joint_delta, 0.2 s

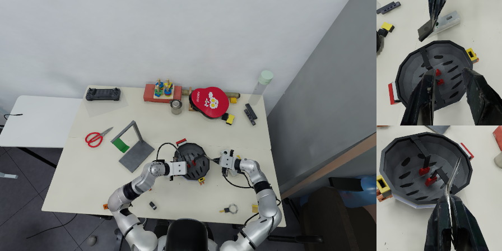R joints -98 -66 113 25 74 -26 48, 374 -104 170, 28 79 -54, 94 -11 33, 3. L joints -72 60 -31 -20 -41 56 -51, 312 31 221, 29 -73 -61, -95 -13 -29, 28. Camera 46 19 1061, 49 2 -87, 7 -100 2

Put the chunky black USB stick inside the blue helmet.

R500485508496529550485497 L603563639400385586575503
